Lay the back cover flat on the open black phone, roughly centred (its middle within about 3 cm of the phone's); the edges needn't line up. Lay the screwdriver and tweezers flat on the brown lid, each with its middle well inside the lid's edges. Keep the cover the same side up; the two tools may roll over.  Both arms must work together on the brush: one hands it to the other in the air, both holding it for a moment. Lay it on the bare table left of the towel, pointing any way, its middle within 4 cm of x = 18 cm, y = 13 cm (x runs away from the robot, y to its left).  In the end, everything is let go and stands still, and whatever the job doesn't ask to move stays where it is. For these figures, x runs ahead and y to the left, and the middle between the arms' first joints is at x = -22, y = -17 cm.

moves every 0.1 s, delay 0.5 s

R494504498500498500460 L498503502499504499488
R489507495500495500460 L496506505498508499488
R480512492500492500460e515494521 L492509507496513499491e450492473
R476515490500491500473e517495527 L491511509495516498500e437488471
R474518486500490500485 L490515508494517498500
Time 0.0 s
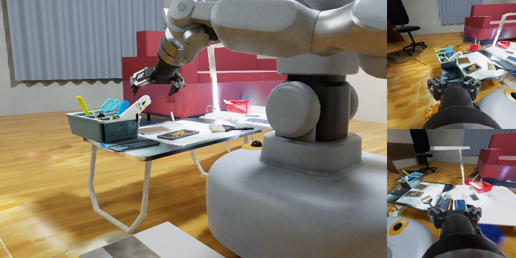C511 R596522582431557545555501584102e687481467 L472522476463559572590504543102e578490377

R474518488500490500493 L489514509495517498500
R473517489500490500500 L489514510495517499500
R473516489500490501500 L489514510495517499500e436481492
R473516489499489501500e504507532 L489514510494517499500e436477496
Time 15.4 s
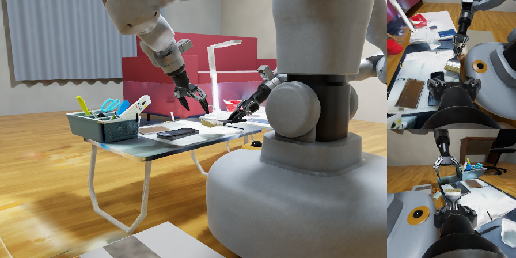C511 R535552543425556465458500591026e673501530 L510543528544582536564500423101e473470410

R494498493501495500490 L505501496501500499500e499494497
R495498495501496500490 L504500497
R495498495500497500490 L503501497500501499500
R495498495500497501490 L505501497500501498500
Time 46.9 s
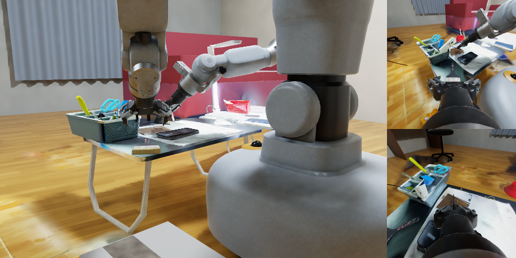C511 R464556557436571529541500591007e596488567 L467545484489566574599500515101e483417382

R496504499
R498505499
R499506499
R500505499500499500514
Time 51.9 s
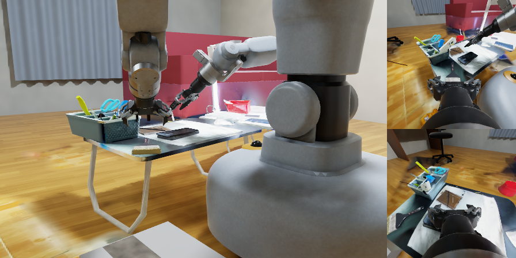C511 R482545555435571529541500591101e610481577 L467545484489566574599500515101e483417382

hold
hold
hold
hold
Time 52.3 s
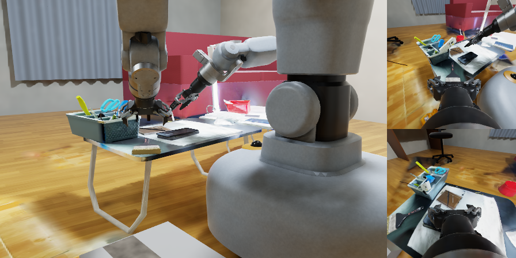C511 R482545555435571529541500591101e610481577 L467545484489566574599500515101e483417382

done
